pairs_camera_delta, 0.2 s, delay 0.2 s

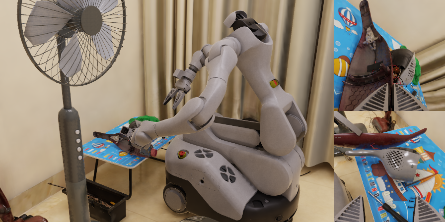R 17 -36 2073, -54 83 -11, -59 -28 76, 79. L -153 135 1845, -13 5 99, 42 -90 10, 5. Camera 875, 0 -94 -34

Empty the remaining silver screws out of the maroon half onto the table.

R: position x=+0 y=+0 z=+0 rotation rx=+0.0 ry=+0.1 rz=-0.1 grip=+1 | L: position x=+1 y=+8 z=-5 rotation rx=-5.0 ry=+2.8 rz=+10.3 grip=-5
